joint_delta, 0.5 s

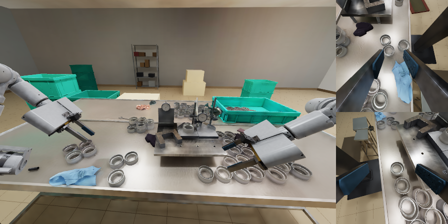R joints -3 32 32 -110 115 76 -20, 364 -238 171, 17 69 -71, 97 -25 -1, 94. L joints -161 -63 109 -85 -90 119 37, 450 347 203, 1 -62 -78, -100 -1 -1, 39. Torso joints 28. Base. Camera 48 1 512, 90 -1 -43, -1 -100 1

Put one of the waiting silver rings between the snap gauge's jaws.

R536487475513525503486500 L501500507498501496498499 B500500500
